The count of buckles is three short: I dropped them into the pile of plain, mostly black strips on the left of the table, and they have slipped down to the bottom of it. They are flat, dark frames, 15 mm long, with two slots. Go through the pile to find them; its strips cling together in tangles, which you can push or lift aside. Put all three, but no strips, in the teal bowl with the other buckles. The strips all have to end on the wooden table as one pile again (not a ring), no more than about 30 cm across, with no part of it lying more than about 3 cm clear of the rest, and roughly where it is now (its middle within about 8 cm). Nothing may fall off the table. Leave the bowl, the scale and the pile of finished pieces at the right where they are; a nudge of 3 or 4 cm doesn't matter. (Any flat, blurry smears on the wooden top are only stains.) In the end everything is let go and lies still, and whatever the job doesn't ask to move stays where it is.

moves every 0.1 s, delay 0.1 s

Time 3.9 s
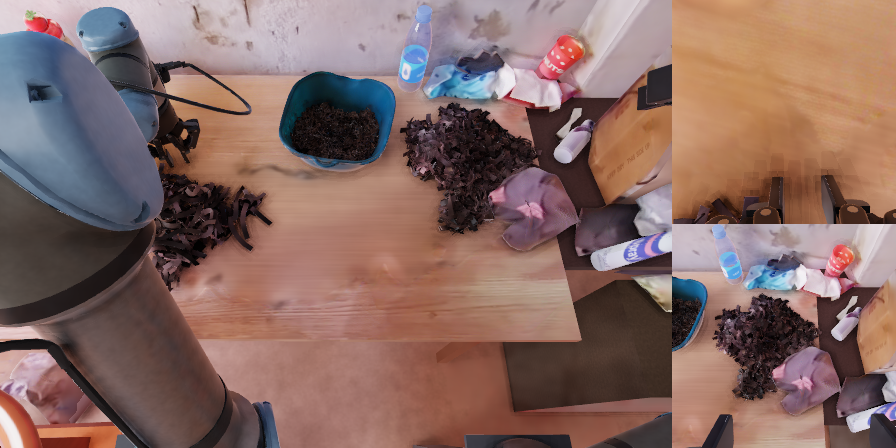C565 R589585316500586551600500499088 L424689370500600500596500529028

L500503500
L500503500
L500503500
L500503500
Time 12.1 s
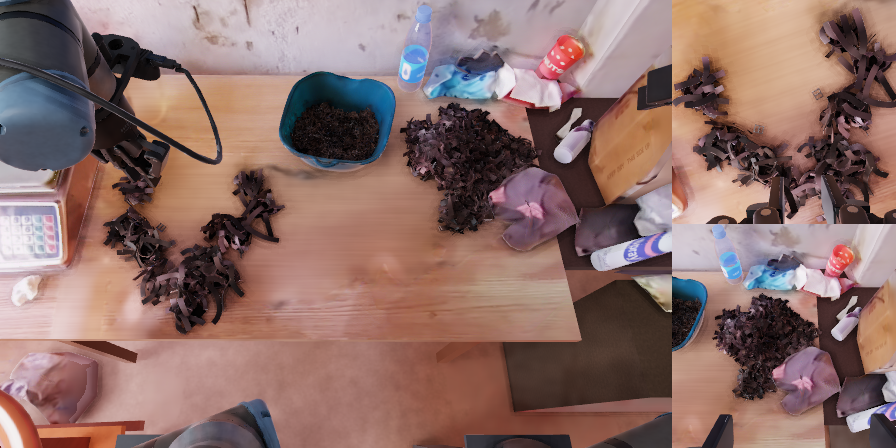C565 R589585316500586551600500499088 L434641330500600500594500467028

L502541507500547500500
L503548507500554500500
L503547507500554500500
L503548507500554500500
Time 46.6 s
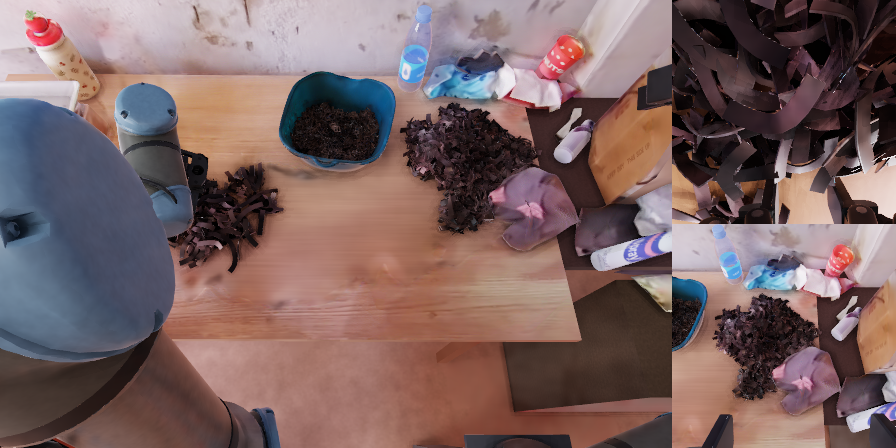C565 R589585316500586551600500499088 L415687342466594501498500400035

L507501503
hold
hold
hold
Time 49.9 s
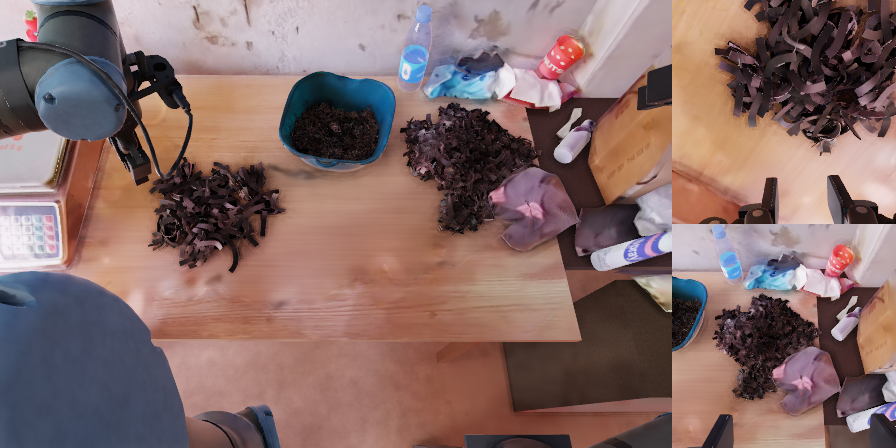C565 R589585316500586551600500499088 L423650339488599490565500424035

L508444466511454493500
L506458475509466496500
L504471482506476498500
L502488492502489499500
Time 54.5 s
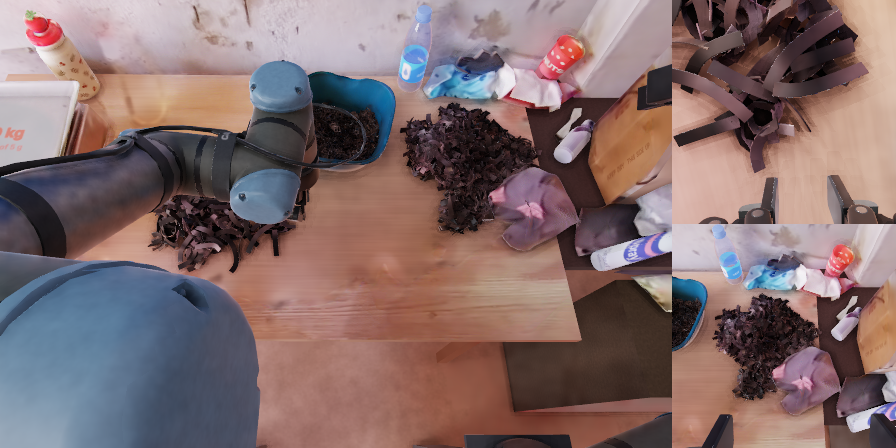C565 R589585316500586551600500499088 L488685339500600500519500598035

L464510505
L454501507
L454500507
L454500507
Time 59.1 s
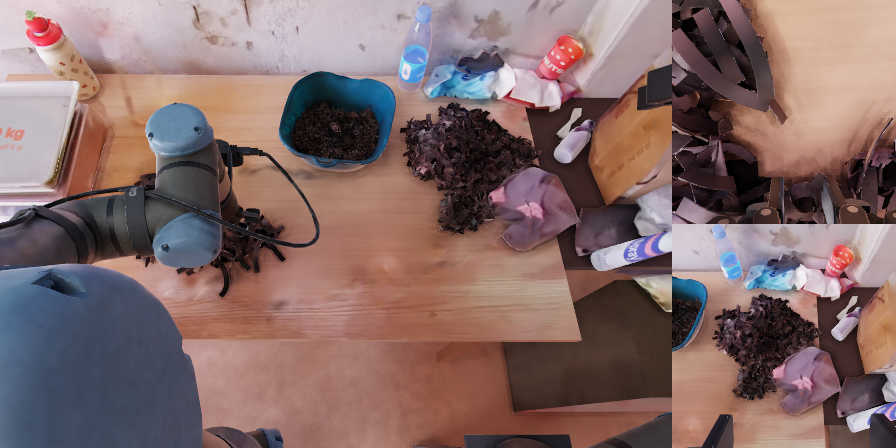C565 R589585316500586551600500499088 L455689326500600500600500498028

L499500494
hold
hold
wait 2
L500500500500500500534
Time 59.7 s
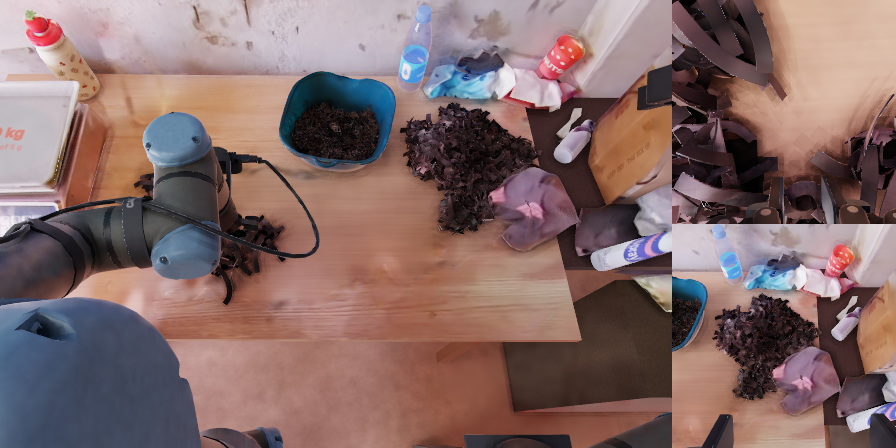C565 R589585316500586551600500499088 L455688323500600500600500498028

L500500500500500500534
L500500500500500500533
L500500500500500500521
L500500500500500500507
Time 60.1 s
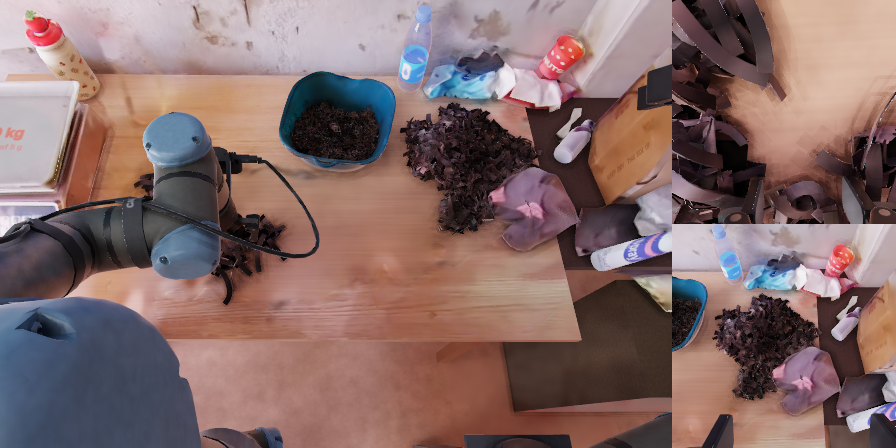C565 R589585316500586551600500499088 L455688323500600500600500498058

hold
hold
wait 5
L501501492
L502501485
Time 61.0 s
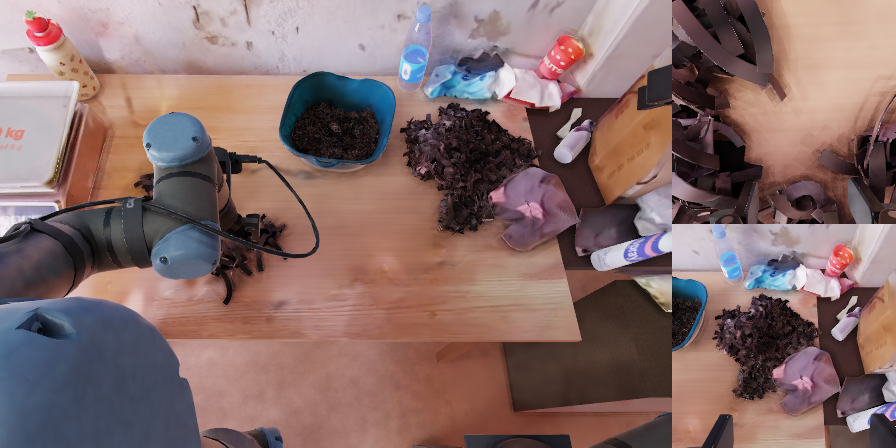C565 R589585316500586551600500499088 L455689323500600500600500498061

L502501479
L502501480
L501501487501500500460
L501500495501500500460
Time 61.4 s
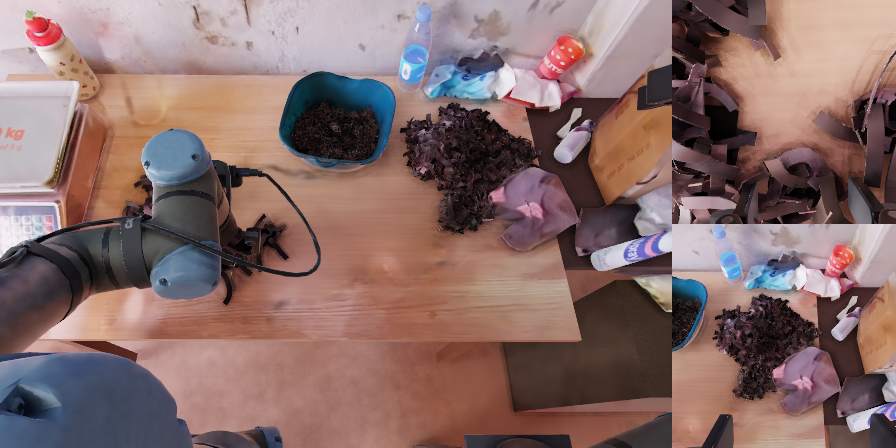C565 R589585316500586551600500499088 L455689316500600500600500498061

L500500500500500500460
L500500500500500500460
L501500499500500500460
L501500499500500500460
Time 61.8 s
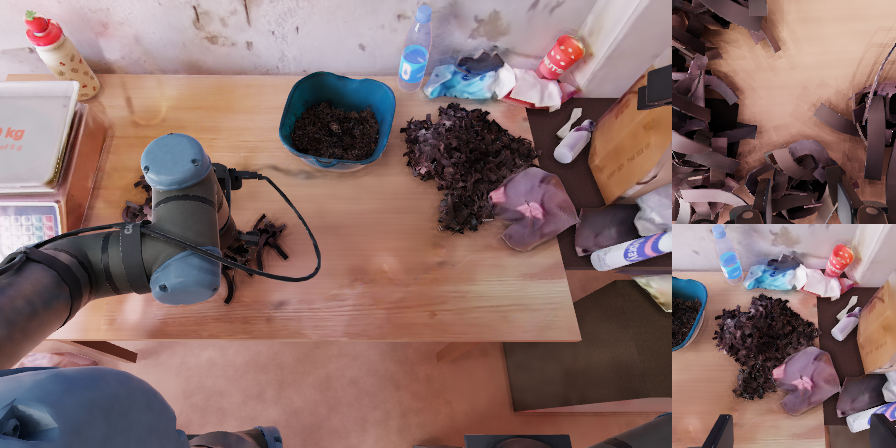C565 R589585316500586551600500499088 L455689316500600500600500498044

L501500499499500500460
L501501499499500500460
hold
hold
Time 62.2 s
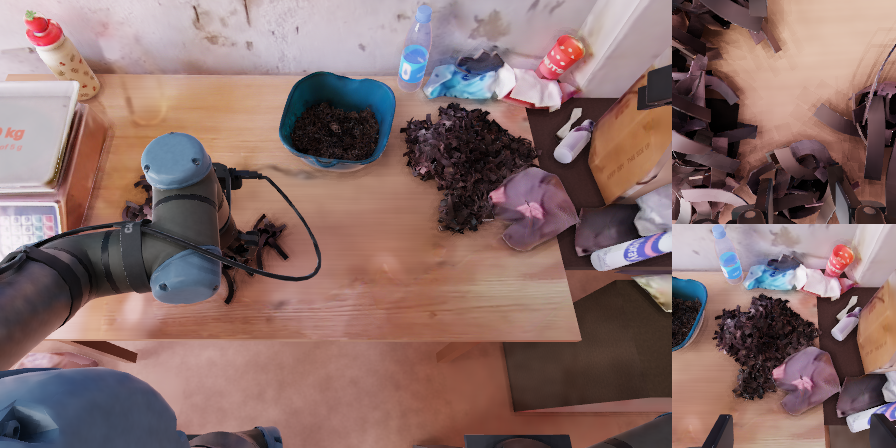C565 R589585316500586551600500499088 L455689316500600500600500498042

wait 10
L501491499
L501481499
L502470506
L503467514500500500466
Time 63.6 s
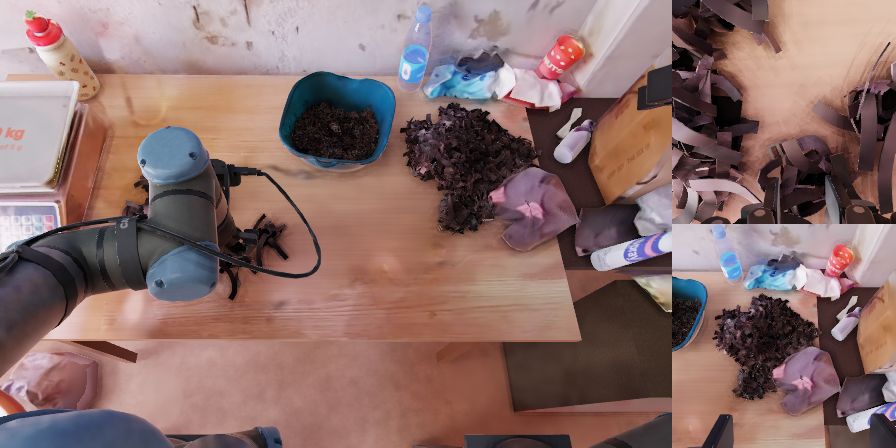C565 R589585316500586551600500499088 L455685316500600499600500498028

L506477538501500500478
L509490556501500500490
L500500500
L500500500
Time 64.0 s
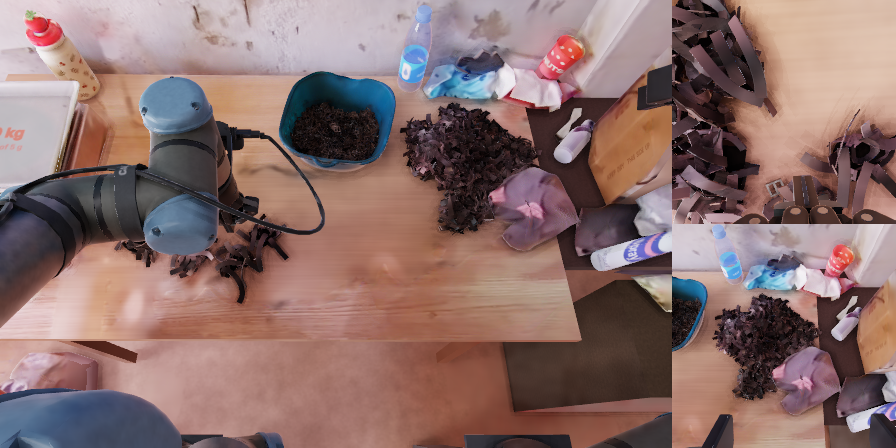C565 R589585316500586551600500499088 L457678328500600500600500498000

L499500491
L503500521
hold
hold
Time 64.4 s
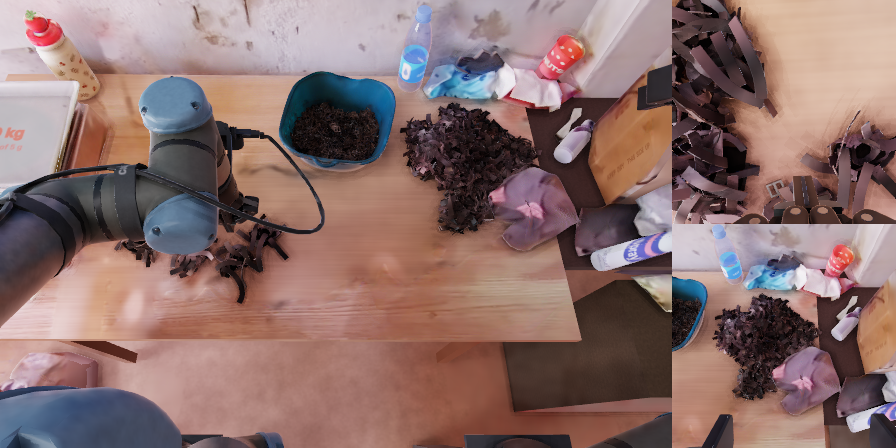C565 R589585316500586551600500499088 L457678327500600500600500498000

hold
L499501506500493500524
L497502514500485499524
L495513520500479499523
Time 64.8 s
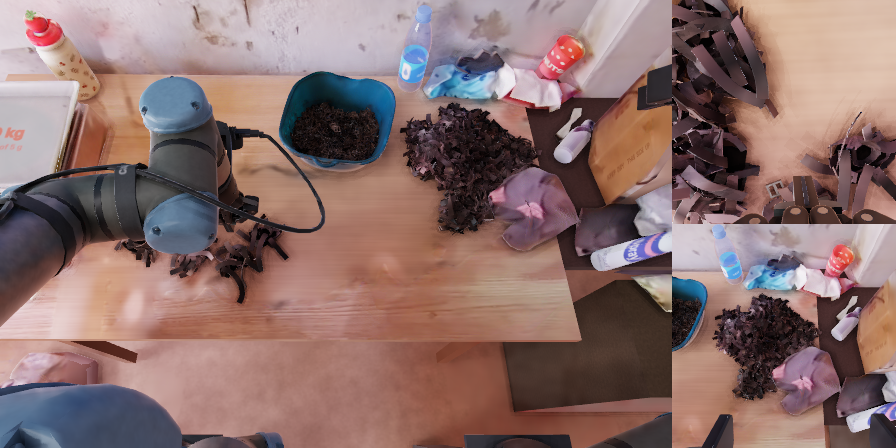C565 R589585316500586551600500499088 L457678328500600500600500503006

L495523521499479499511
L496529509499485500500
L496526498500490500500
L495516482500492500510
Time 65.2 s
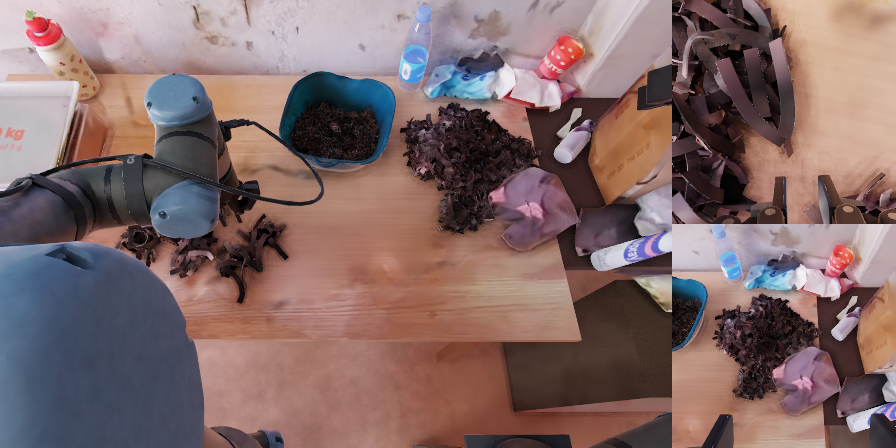C565 R589585316500586551600500499088 L455686334500600500597500525024

L494507476500489500510
L494500473500490500510
L495500474500492500500
L497500478500495500500
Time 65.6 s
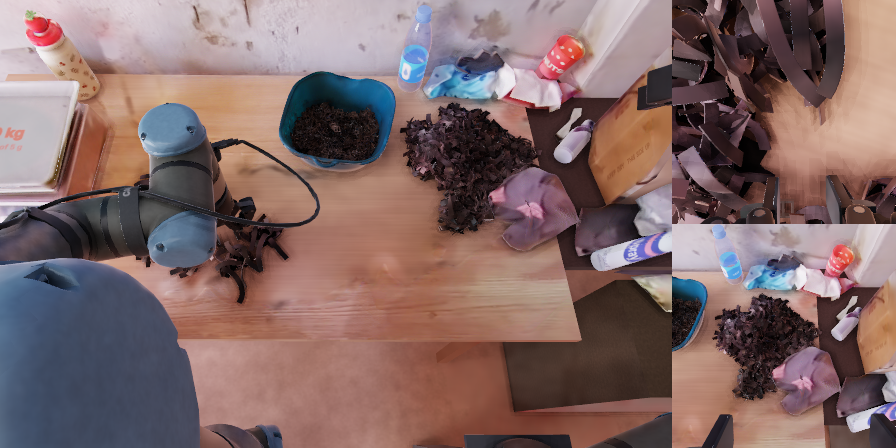C565 R589585316500586551600500499088 L453689325500600500593500537033

L498500481500496500500
L499499489
L499499495
hold
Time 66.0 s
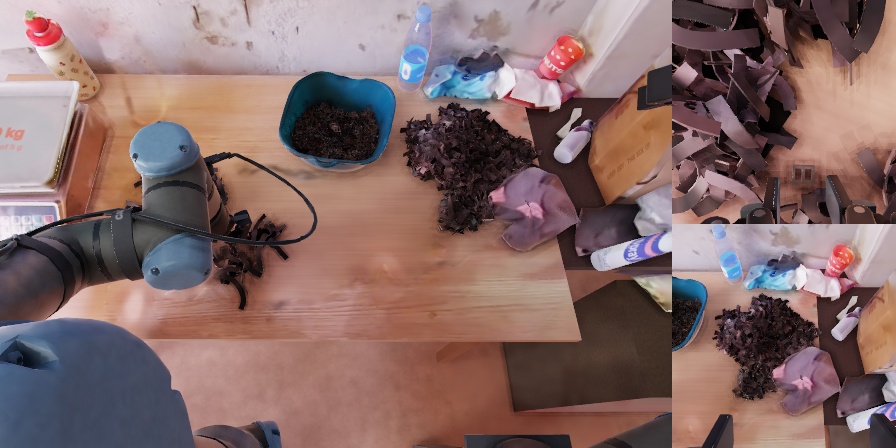C565 R589585316500586551600500499088 L452689320500600500591500540033

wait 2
L498500504500503500500
L496500509500507500500
L495502510500507500487
L496504508500506500487
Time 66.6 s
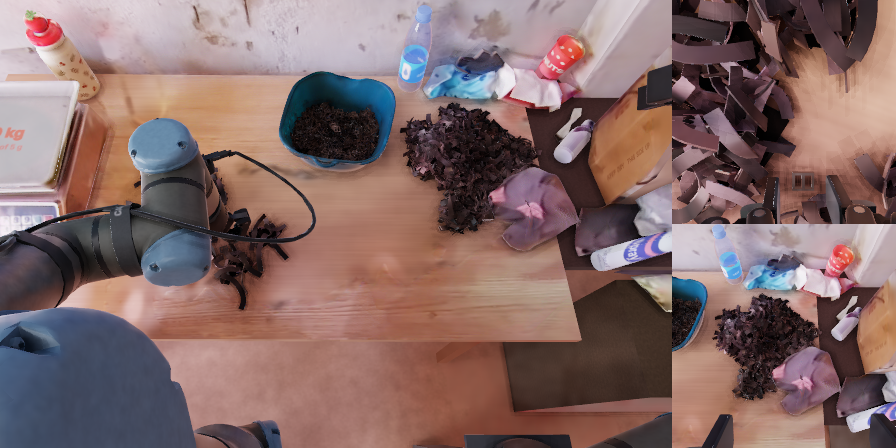C565 R589585316500586551600500499088 L452689321500600500593500536033

L498505504500503500487
L499504502
L500502501500500500494
L500501500500500500494
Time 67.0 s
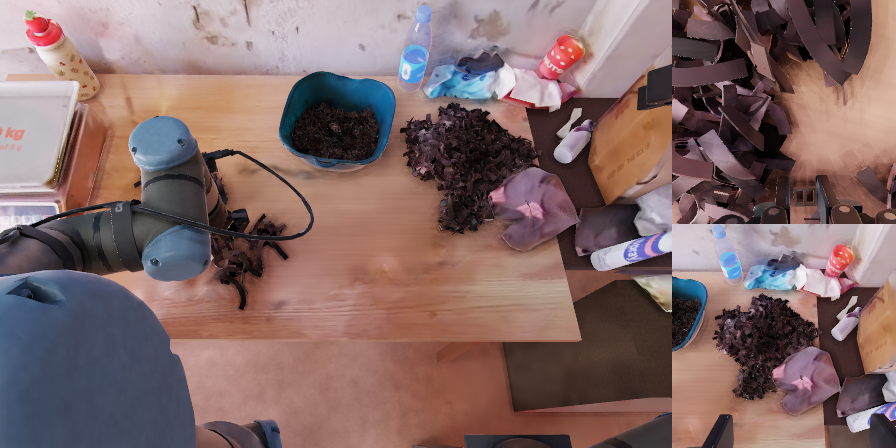C565 R589585316500586551600500499088 L451690323500600500595500532020

L500500500500500500488
L500500500500500500494
L500500500500500500485
L500500500500500500486
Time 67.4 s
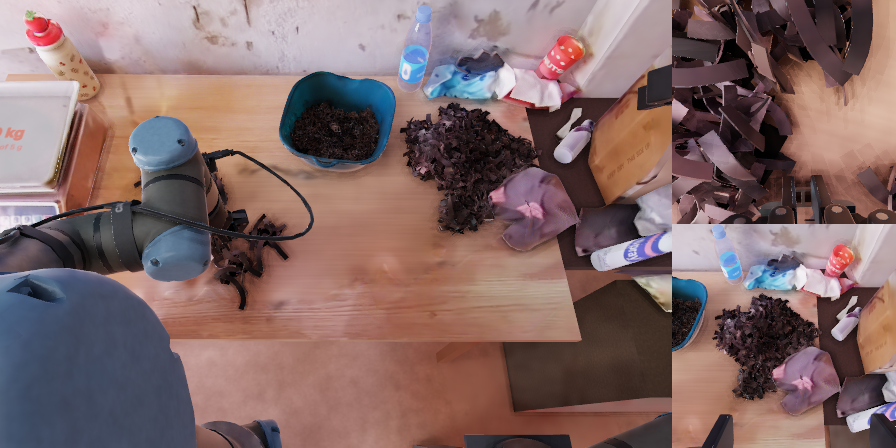C565 R589585316500586551600500499088 L451690323500600500595500532014

L500500500500500500486
L500500500500500500486
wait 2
L500492500
L500483500
L506463508
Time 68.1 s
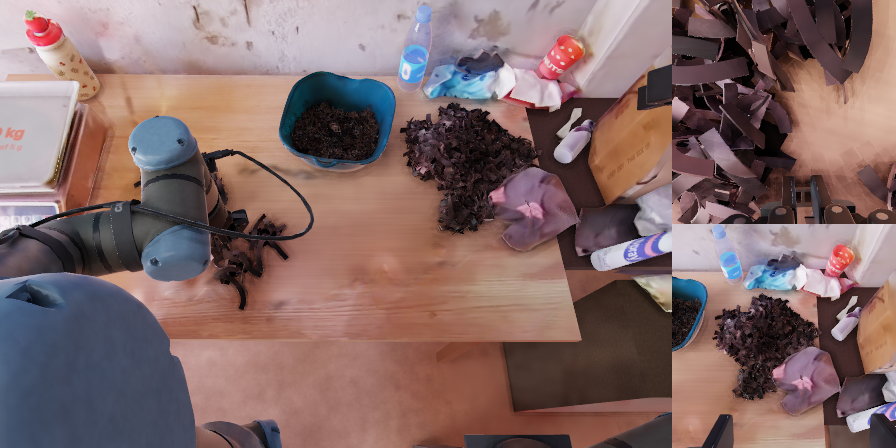C565 R589585316500586551600500499088 L451689322500600499595500532014

L512450514
L527449530
L537458540
L546467549
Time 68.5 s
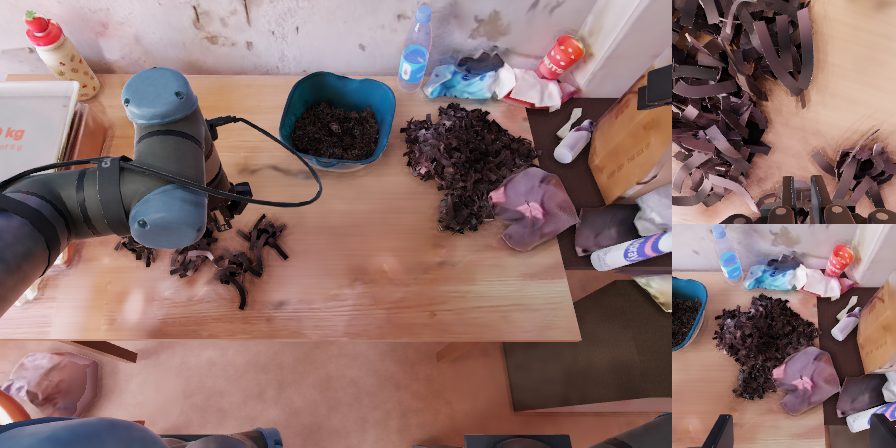C565 R589585316500586551600500499088 L457673329500600500595500533014

L546468549
L548474550
L549478551
L550487552
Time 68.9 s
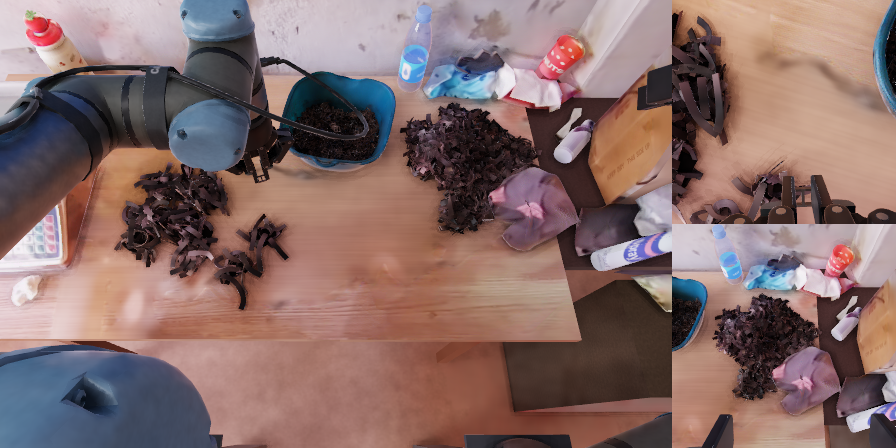C565 R589585316500586551600500499088 L474662347500600500595500533014

L551493553
L551499553
L551500554
L548506550
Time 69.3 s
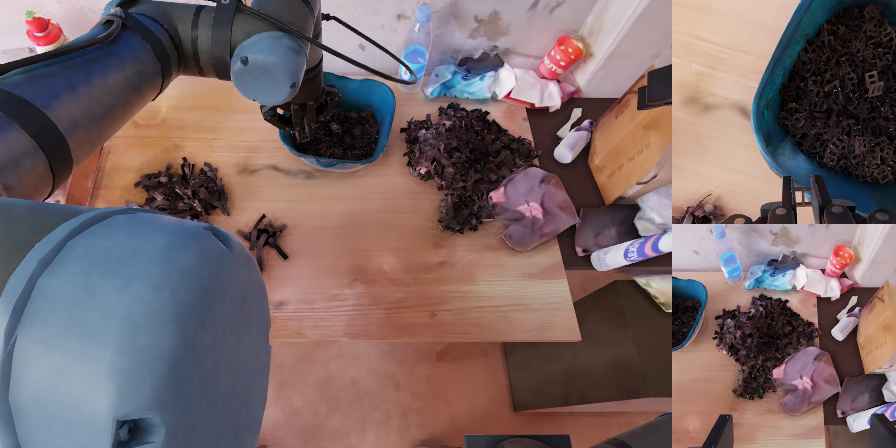C565 R589585316500586551600500499088 L493659366500600500595500532014

L545512547
L530529530
L517542518
L505542505
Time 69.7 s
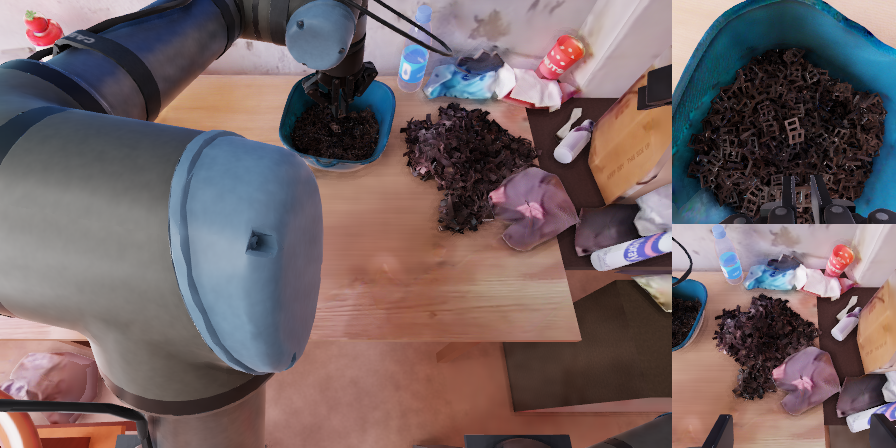C565 R589585316500586551600500499088 L507665380500600500595500532014

L503532502
L501518499
L501511499
L501504500500500500514
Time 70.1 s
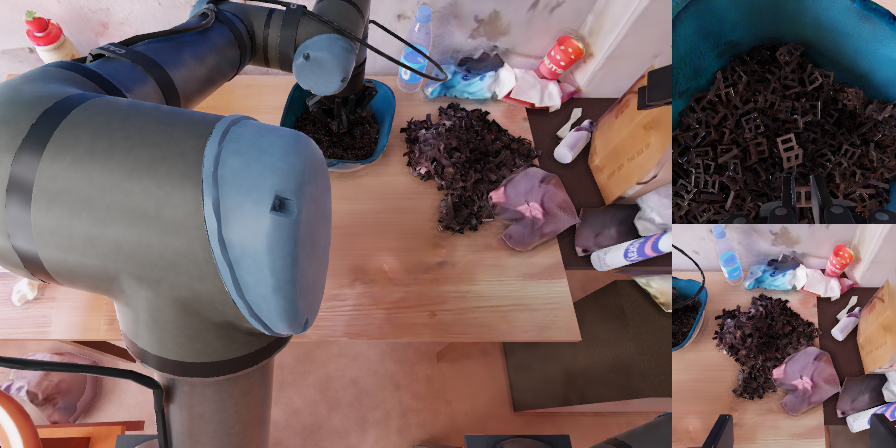C565 R589585316500586551600500499088 L508676381500600500595500533014

L501503500500500500514
L501502500500500500514
L501501500500500500508
hold
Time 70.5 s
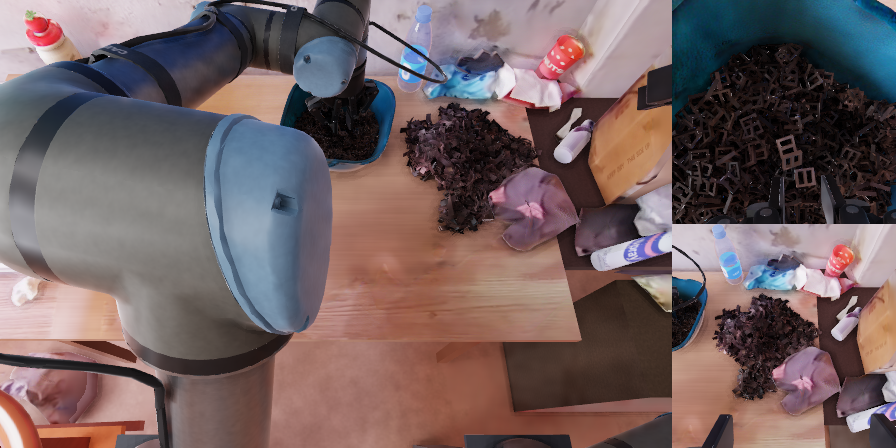C565 R589585316500586551600500499088 L508676381500600500595500533027

hold
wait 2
L500491500
L500481500
L498460497
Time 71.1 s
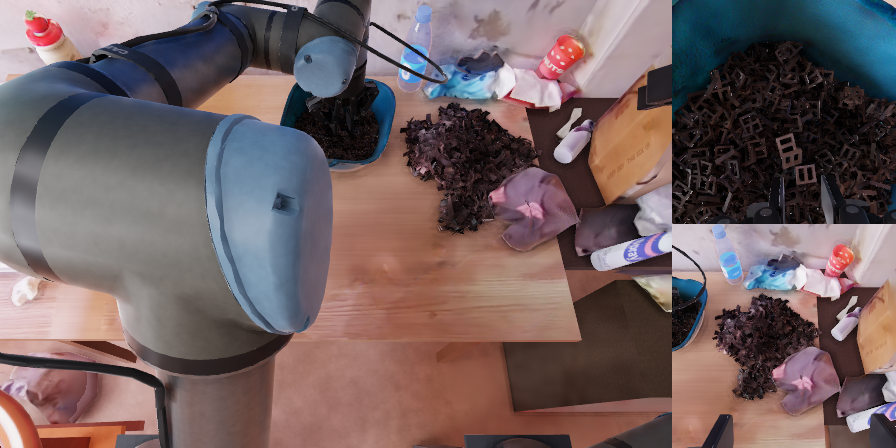C565 R589585316500586551600500499088 L508676381500600499595500533027

L497445493
L490452473
L483469456
L476488438
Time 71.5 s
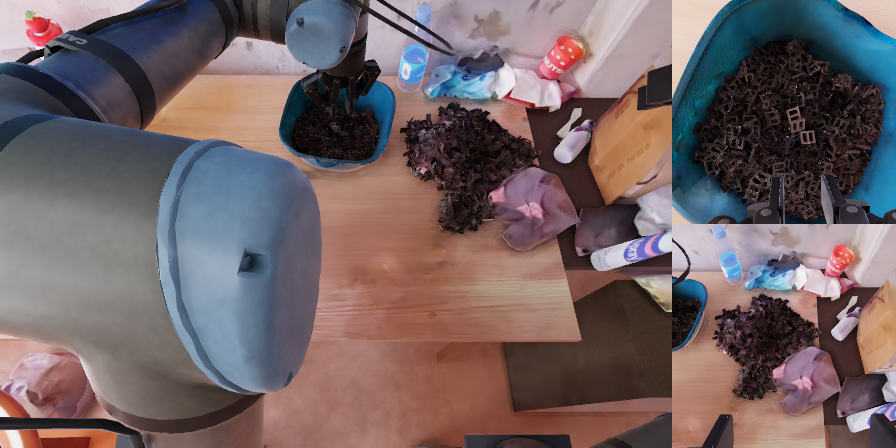C565 R589585316500586551600500499088 L506660375500600499595500533027

L474493434
L473498430
L473499429500499500500
L474510433500485500500
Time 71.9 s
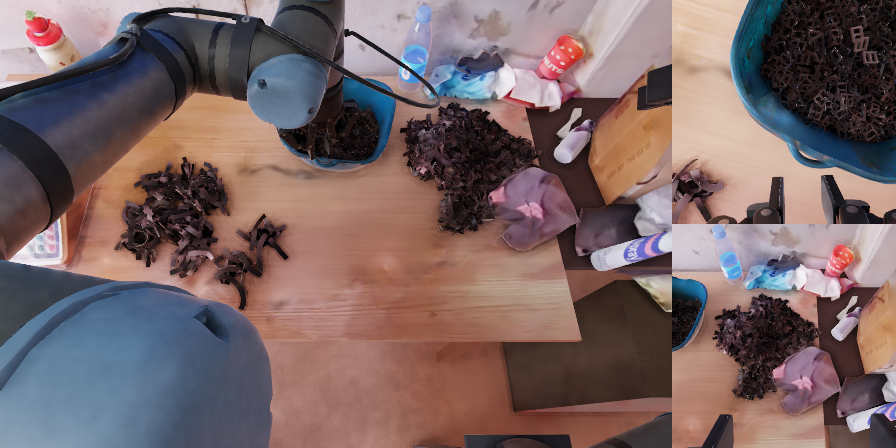C565 R589585316500586551600500499088 L496658350500600499595500533027

L476520437501471500500
L481532450501455500500
L485537459501450500500
L489545473500455500500
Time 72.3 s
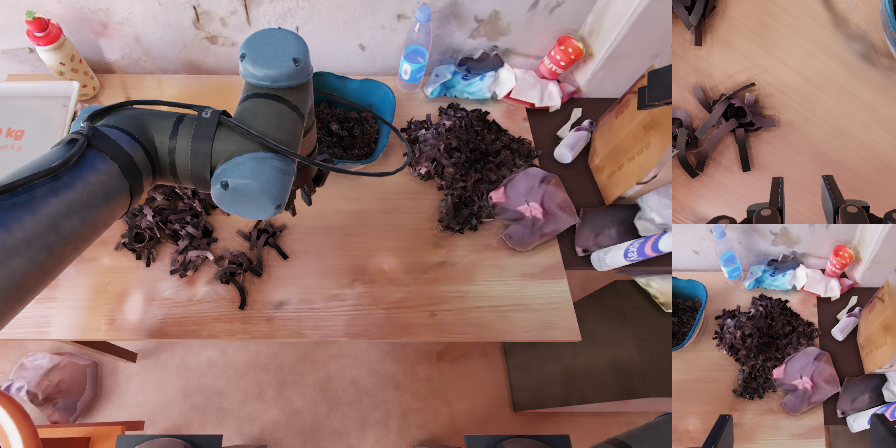C565 R589585316500586551600500499088 L488666329500600500575500566027

L491549479500465500500
L494547492500482500500
L494544498500493500500
L483526508
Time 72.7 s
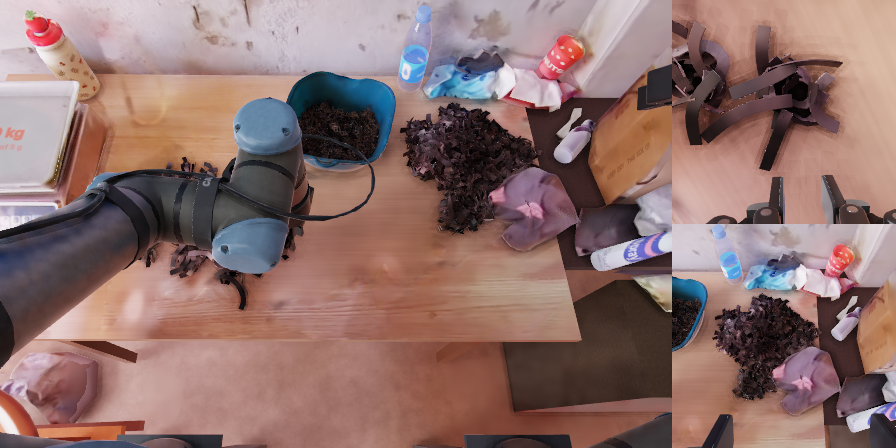C565 R589585316500586551600500499088 L485683323500600500544500590027

L470512513
L459500519
L458500520
L457500521
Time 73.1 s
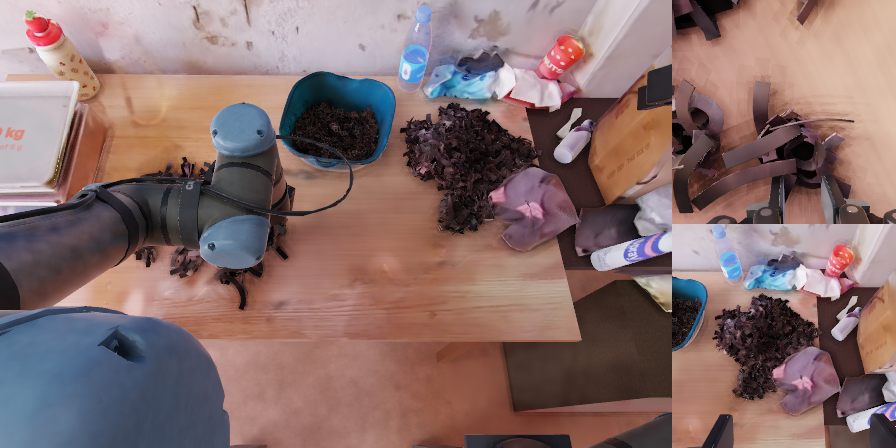C565 R589585316500586551600500499088 L474688327500600500545500590027

L458500520
L462499518
L467498515
L480482509
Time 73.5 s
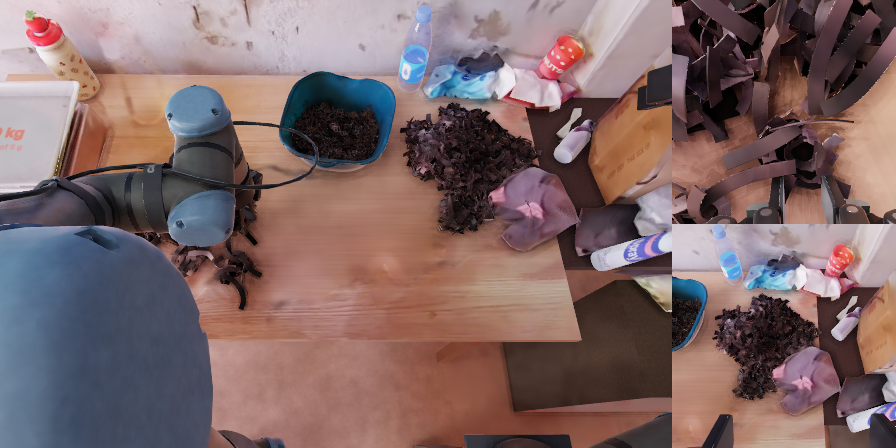C565 R589585316500586551600500499088 L460688335500600500545500590027

L491467504
L503460490500504500500
L508465480500508500500
L518480457501516500500
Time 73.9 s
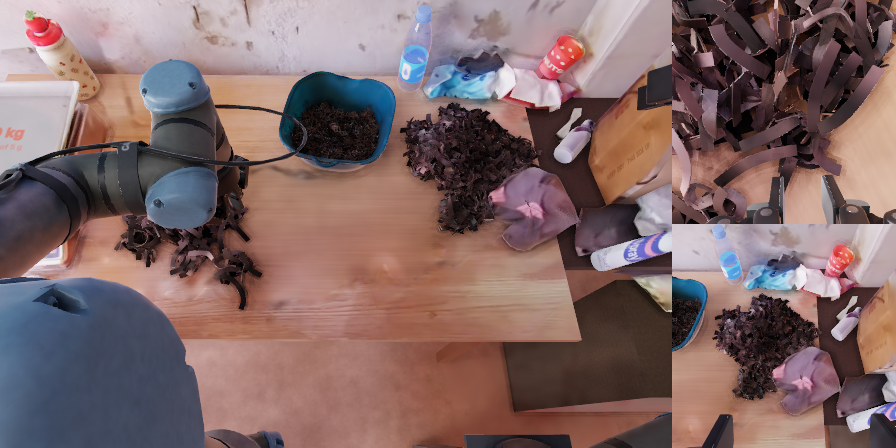C565 R589585316500586551600500499088 L458678334501600499547500588027

L524491442501521500500
L528499431501525500500
L527499432500525500500
L522508442500520500500
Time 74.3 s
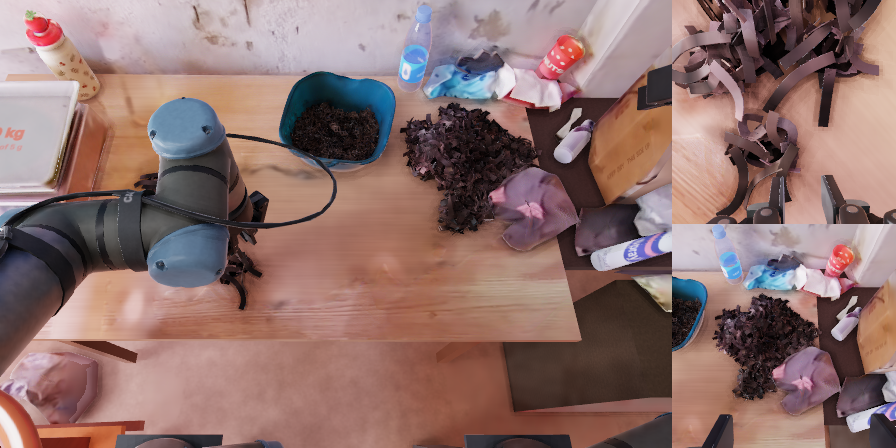C565 R589585316500586551600500499088 L466675313501600500568500573027

L518518454500516500500
L509532477500509501500
L503540491500504501500
L490530512
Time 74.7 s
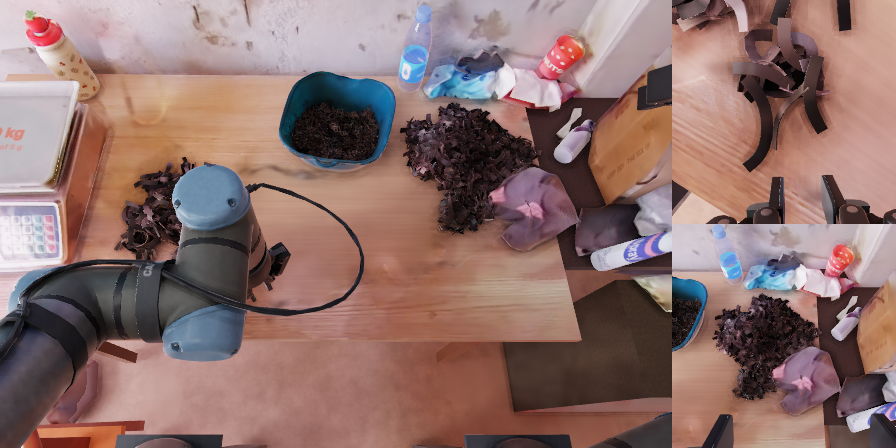C565 R589585316500586551600500499088 L471682298500600500580500560027

L482515522
L474502534
L472501536
L471499538
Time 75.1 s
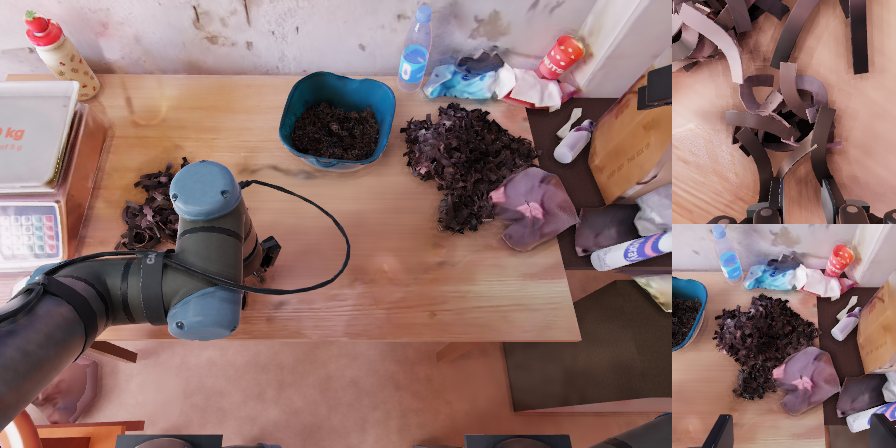C565 R589585316500586551600500499088 L465689306500600499580501560027

L471499537
L475498532
L479497526
L488480515
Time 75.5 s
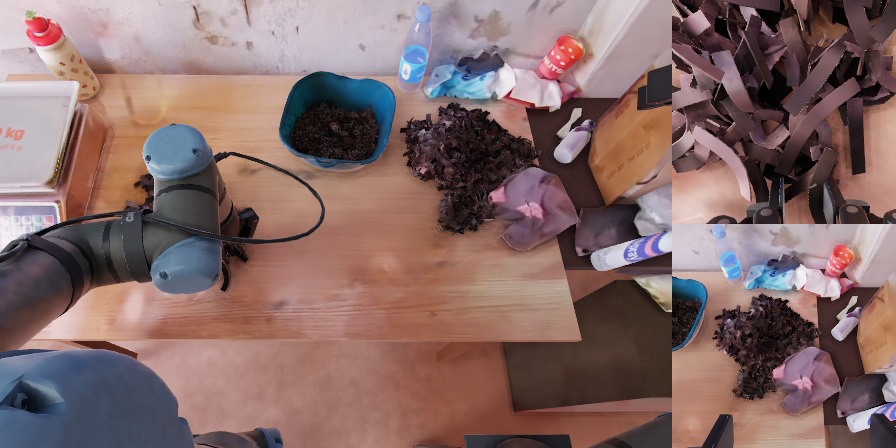C565 R589585316500586551600500499088 L456688319500600499580500560027

L494464507
L491442504501507500540
L484433506501514500540
L475428509501521500540
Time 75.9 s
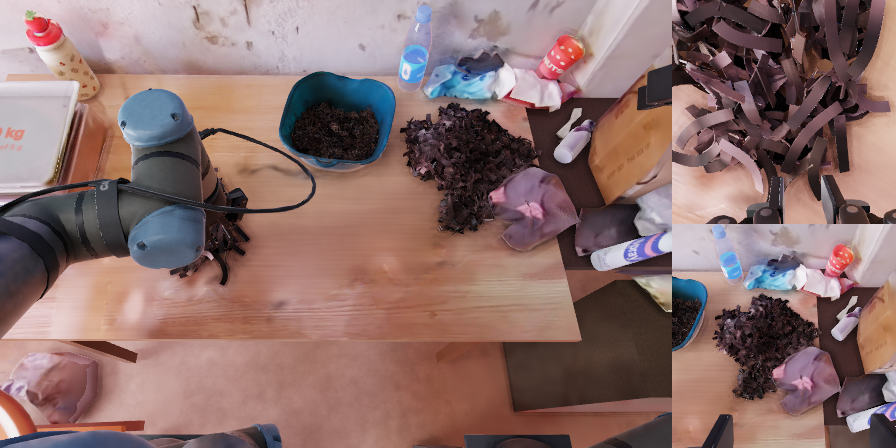C565 R589585316500586551600500499088 L452674322500600499583500556034

L472430510500524500540
L469430511500526500533
L469430511501526500520
L470432510501525500508
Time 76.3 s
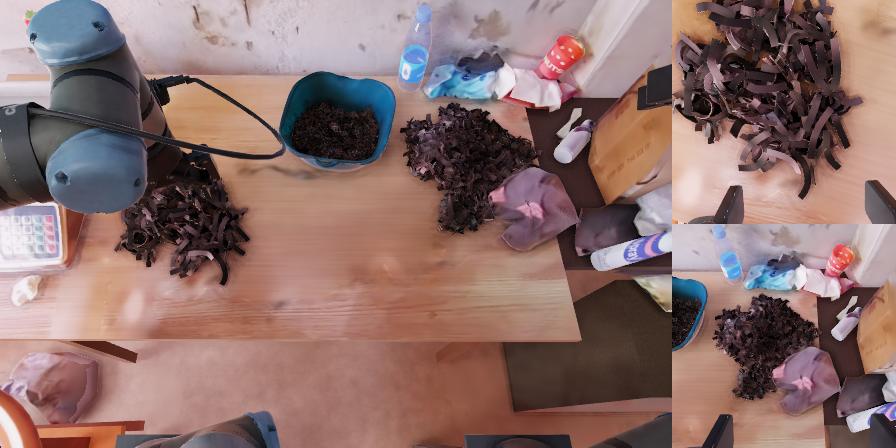C565 R589585316500586551600500499088 L443649326500600499596500529082

L471434509501524500500
L478450507500518500500
L485465505500512500500
L493485502500505500500
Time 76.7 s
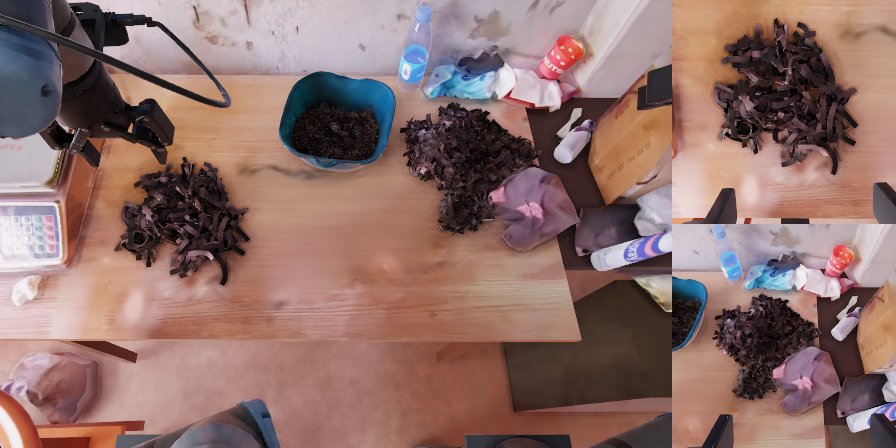C565 R589585316500586551600500499088 L434628329501600500600499502087

L497493501
hold
hold
hold
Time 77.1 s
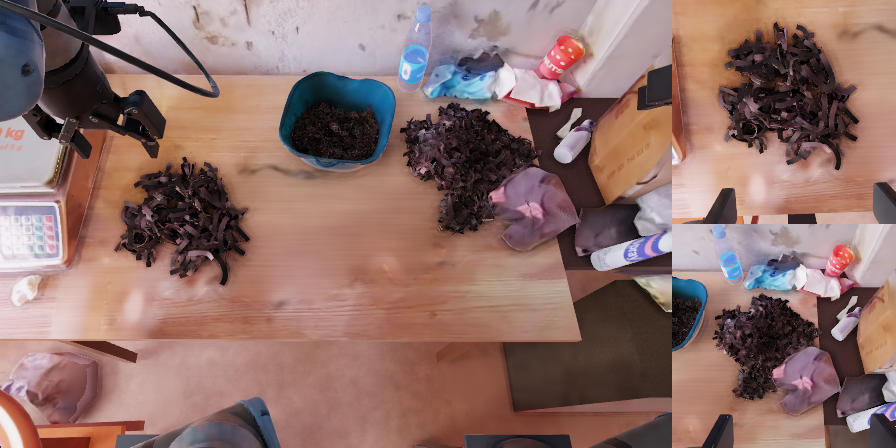C565 R589585316500586551600500499088 L432625330501600499600499499087

hold
hold
hold
hold
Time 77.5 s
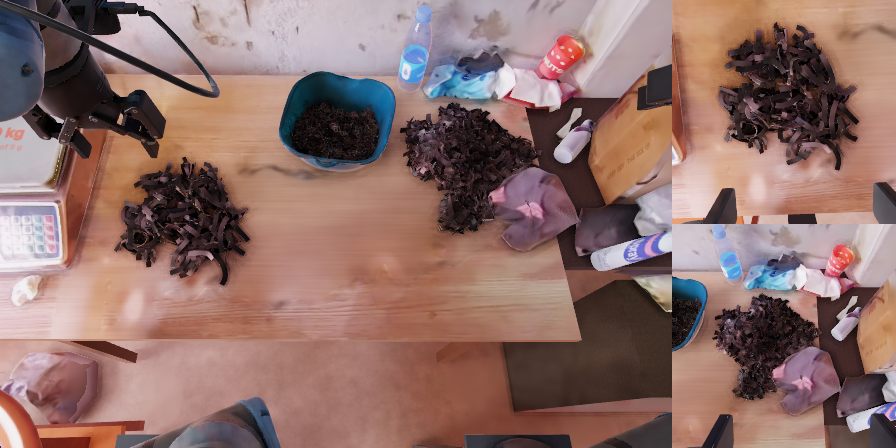C565 R589585316500586551600500499088 L432625330501600500600499499087

hold
hold
hold
hold
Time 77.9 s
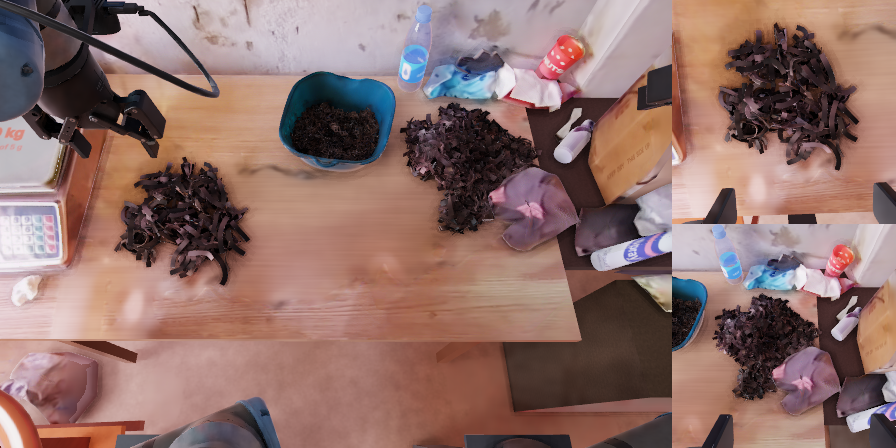C565 R589585316500586551600500499088 L432625330501600500600499499087

hold
hold
hold
hold
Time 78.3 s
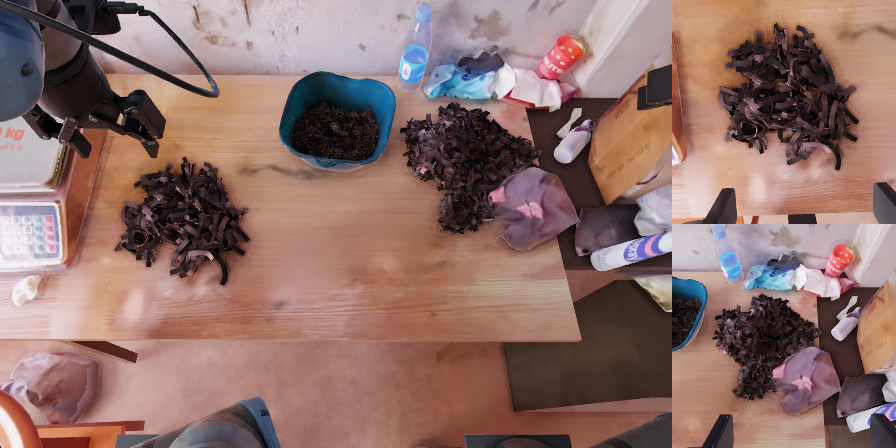C565 R589585316500586551600500499088 L432625330501600500600499499087

done
